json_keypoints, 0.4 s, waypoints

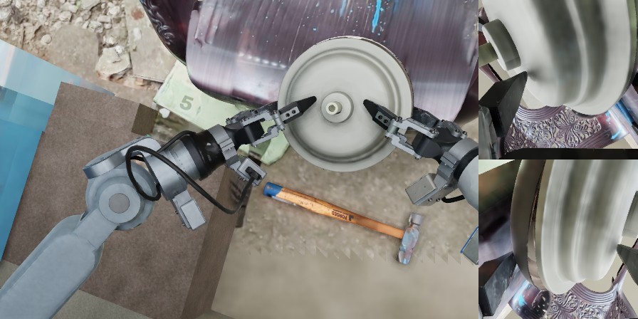R 453 -204 290, 61 67 -42, -8 59 81, 89. L 463 -82 285, 51 -77 -38, 17 52 -84, 87. Camera 304 -200 1071, 9 26 -96, 2 -97 -26
{"right": {"points": [379.2, -284.4, 340.7, 457.3, -236.3, 245.9, 448.2, -172.2, 334.0]}, "left": {"points": [402.6, 11.0, 331.3, 472.4, -53.8, 240.9, 454.6, -109.6, 330.0]}}

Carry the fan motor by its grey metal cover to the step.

{"right": {"points": [383.6, -280.7, 352.6, 463.5, -223.4, 271.9, 454.3, -175.6, 341.1]}, "left": {"points": [405.7, 7.3, 344.3, 475.5, -65.1, 266.1, 459.7, -107.9, 338.4]}}
